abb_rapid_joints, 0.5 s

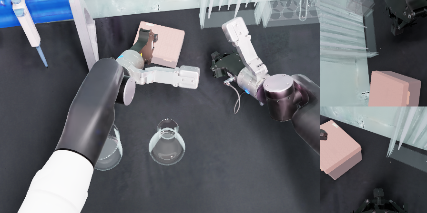R joints 60 22 -82 -47 70 14 0, 674 -102 35, 71 38 -60, 47 -88 0, 0. L joints -62 4 62 -26 26 -2 -17, 719 53 67, 74 -37 -56, -58 6 -81, 0. Camera 176 67 1005, 36 -2 -93, -6 -100 0
T_ROB_R: MoveAbsJ [60.2,22.5,-81.6,-47.3,69.8,14.0,-0.3], vmax, fine, tool0;
T_ROB_R: g_MoveTo 0.0;
T_ROB_L: MoveAbsJ [-61.6,4.4,61.9,-25.6,26.2,-2.4,-17.1], vmax, fine, tool0;
T_ROB_L: g_MoveTo 0.0;

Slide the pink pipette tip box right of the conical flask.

T_ROB_R: MoveAbsJ [60.4,18.7,-81.5,-45.7,70.0,14.6,-2.4], vmax, fine, tool0;
T_ROB_L: MoveAbsJ [-61.8,9.4,61.6,-34.1,25.4,0.7,-23.2], vmax, fine, tool0;
